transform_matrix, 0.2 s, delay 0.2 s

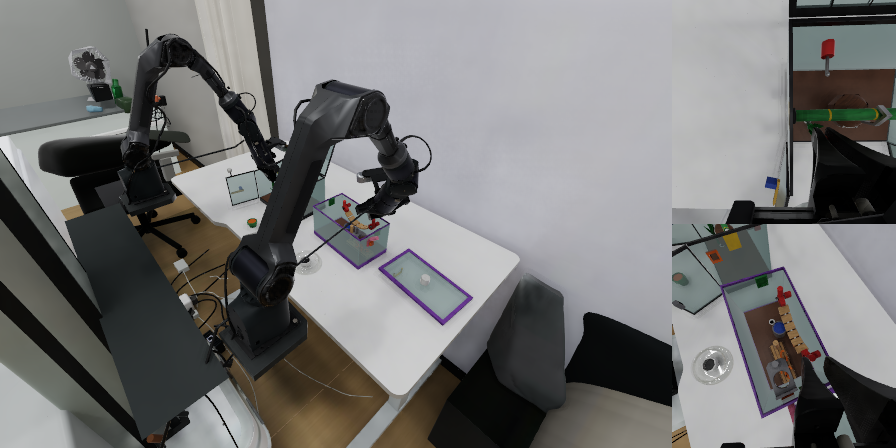R 420 -189 140, 24 50 -83, 91 -42 1, 21. L 368 241 99, 28 0 -96, 0 -100 0, 8. Camera -149 -625 653, 55 57 -61, 72 -69 0
right matrix: 0.347 0.906 0.243 0.420 0.754 -0.423 0.502 -0.189 0.558 0.009 -0.830 0.140; gripper: 0.021
left matrix: 0.959 0.000 0.282 0.368 -0.001 -1.000 0.001 0.241 0.282 -0.001 -0.959 0.099; gripper: 0.008

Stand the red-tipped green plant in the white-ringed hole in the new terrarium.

right matrix: 0.347 0.906 0.243 0.420 0.753 -0.424 0.503 -0.190 0.559 0.009 -0.829 0.139
left matrix: 0.959 0.001 0.282 0.370 0.000 -1.000 0.003 0.241 0.282 -0.002 -0.959 0.100; gripper: 0.000
